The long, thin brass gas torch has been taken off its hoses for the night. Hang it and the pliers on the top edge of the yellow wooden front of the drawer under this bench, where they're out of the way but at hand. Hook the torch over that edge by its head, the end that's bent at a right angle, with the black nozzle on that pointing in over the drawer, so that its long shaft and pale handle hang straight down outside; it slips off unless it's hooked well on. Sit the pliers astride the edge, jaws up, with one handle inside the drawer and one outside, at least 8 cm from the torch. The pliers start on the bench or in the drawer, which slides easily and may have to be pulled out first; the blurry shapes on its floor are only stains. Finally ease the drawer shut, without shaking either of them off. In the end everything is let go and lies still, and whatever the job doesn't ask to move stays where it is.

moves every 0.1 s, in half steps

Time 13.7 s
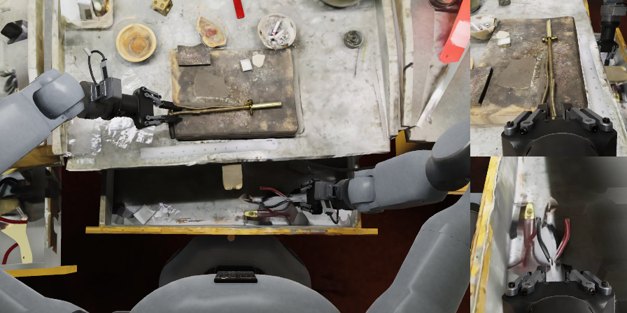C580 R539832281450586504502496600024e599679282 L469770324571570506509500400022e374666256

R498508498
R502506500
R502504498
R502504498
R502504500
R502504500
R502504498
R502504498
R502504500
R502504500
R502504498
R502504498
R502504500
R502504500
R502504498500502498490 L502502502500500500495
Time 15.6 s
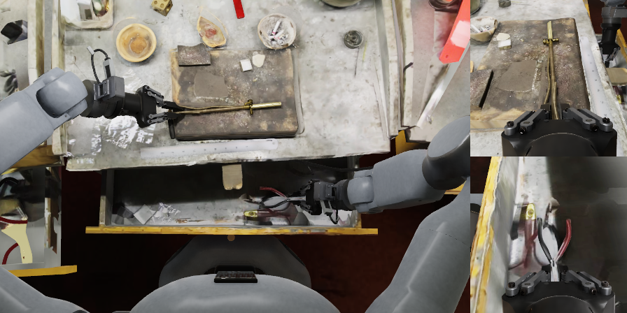C580 R538832280449586504502497600010e597679283 L471770325571570506509500400012e374666257

R500506502500500498488e484502509 L496506498500500502487
R502504502500500498492 L494506498500498502492
R504504500502500498492 L494506498500498502492
R504506500502500498492 L494506498498500502492
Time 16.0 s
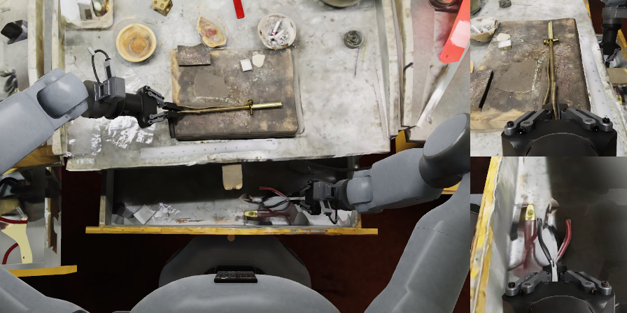C580 R538832280449586504502496600008e596679284 L471770325571570507509501400010e374666257

R502504500 L494506498
R504504500 L492506498
R504492500 L492494498
R502480500 L494482498
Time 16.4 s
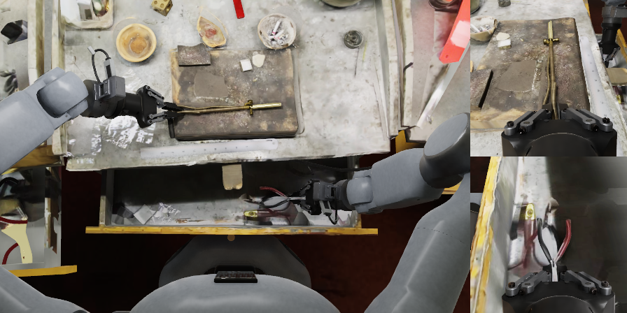C580 R538832281450586504502496600008e596679284 L471770325571570506509500400010e374666258

R500480500 L494480500
R504482492 L498474502
R511480483 L502468504
R513478481e504478500 L504464506
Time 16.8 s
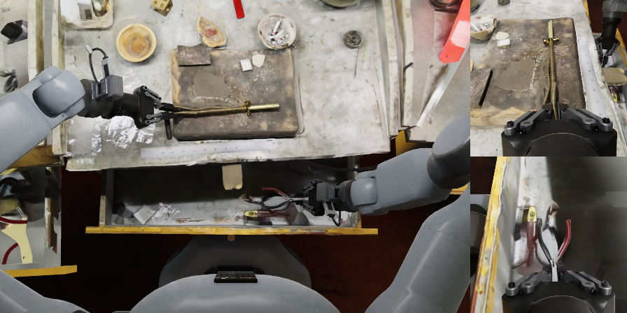C580 R540827279450587505502496600008e598674284 L469767323569572505509499400010e373665256

R511478481e502478500 L504462508
R509478482 L504462508
R509478482 L504462508
R509480484 L504466506
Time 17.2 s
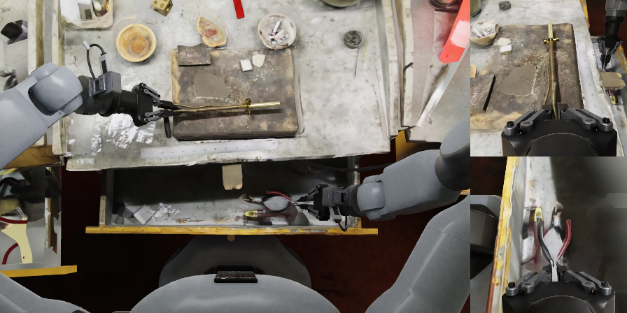C580 R542824277450587505502496600008e599670283 L469763323569572505509499400010e373663255

R503488488 L502474506
R500496494 L502482506
L504486506
L504486506
L504486506
L504486506
